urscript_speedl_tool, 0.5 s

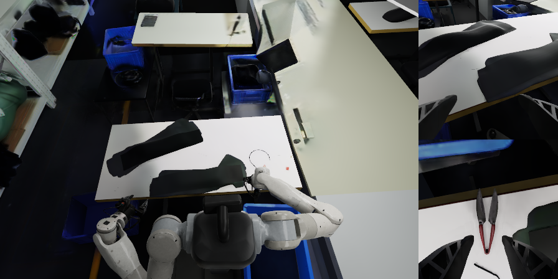R 245 1236 523, 4 94 33, -99 0 13, 39. L -394 1140 381, 26 59 76, 95 -2 -31, 82. Camera 1271, -2 83 55, 100 2 0

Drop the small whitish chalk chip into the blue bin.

speedl(in_tool([-0.021, 0.000, -0.057, 0.00, 0.00, 0.01]), a=5) # right
rq_move(115) # right
speedl(in_tool([0.000, 0.000, 0.000, 0.00, 0.00, 0.00]), a=5) # left
rq_move(0) # left
